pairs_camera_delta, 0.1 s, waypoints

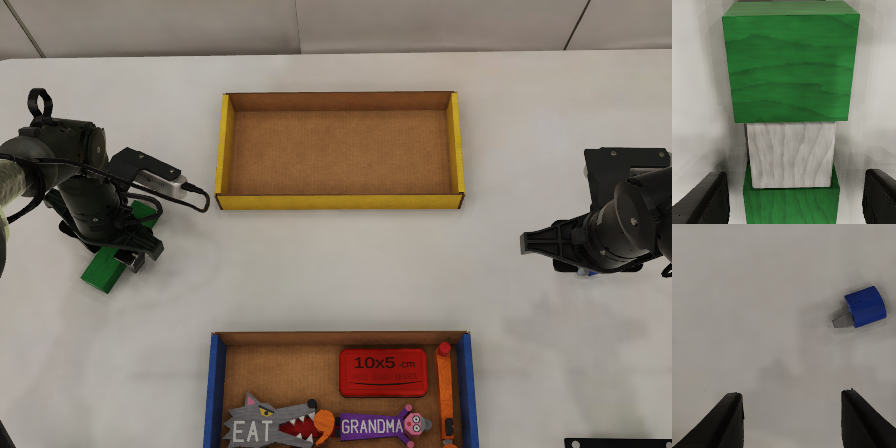R 276 35 773, 3 23 97, 100 0 -3, 40. L -289 37 906, -6 53 85, 89 41 -20, 59. Camera 857, -2 -40 -92

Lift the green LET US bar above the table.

R: position x=+0 y=+0 z=+0 rotation rx=+0.3 ry=+0.2 rz=-0.5 grip=+1 | L: position x=+0 y=+0 z=+0 rotation rx=+0.1 ry=-0.3 rz=+0.4 grip=-1
